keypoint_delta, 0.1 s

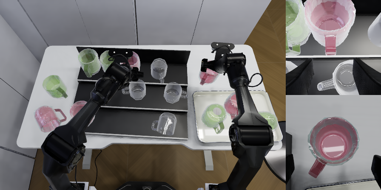R 310 725 513, 8 86 50, 99 -1 -13, 99. L -80 680 458, 4 82 57, 100 0 -7, 51. Camera 881, -2 89 46, 100 2 0

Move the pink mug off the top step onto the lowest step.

R500500500496500501504500499 L501531522494499500503499499
